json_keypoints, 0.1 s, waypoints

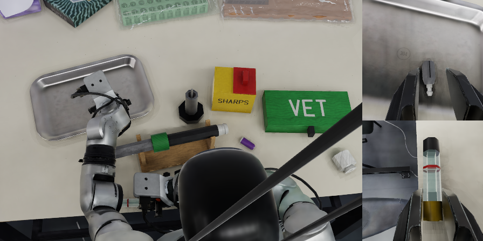R 180 136 24, 5 72 -70, 100 -8 -1, 18. L 449 202 55, 73 16 -66, 35 -92 16, 27. Camera -104 74 908, 48 -5 -87, -11 -99 0
{"right": {"points": [173.8, 49.8, 107.4, 161.1, 137.2, 24.1, 198.7, 134.2, 23.7]}, "left": {"points": [361.0, 182.4, 134.2, 457.3, 180.2, 58.9, 440.8, 224.0, 51.4]}}

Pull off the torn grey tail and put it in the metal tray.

{"right": {"points": [177.9, 50.5, 99.2, 176.1, 137.1, 15.6, 196.0, 135.2, 15.6]}, "left": {"points": [360.8, 182.9, 134.1, 457.1, 179.5, 58.8, 440.9, 223.3, 50.9]}}
